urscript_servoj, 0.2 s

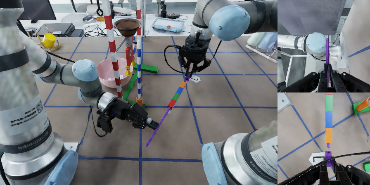R joints 95 -99 125 -118 -90 215, 377 -212 154, 0 -1 -100, 51 86 0, 16. L joints -101 -107 -137 -115 19 -90, 131 -47 133, -50 -87 1, 0 0 -100, 7. Camera -133 -7 579, 68 2 -73, 2 -100 -2
servoj([1.6499, -1.7251, 2.1853, -2.0544, -1.5731, 3.7529]) # right
rq_move(207) # right
servoj([-1.7614, -1.8672, -2.3960, -2.0068, 0.3318, -1.5726]) # left
rq_move(235) # left

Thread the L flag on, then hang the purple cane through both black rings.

servoj([1.6539, -1.7252, 2.1851, -2.0521, -1.5701, 3.7600]) # right
rq_move(255) # right
rq_move(255) # left
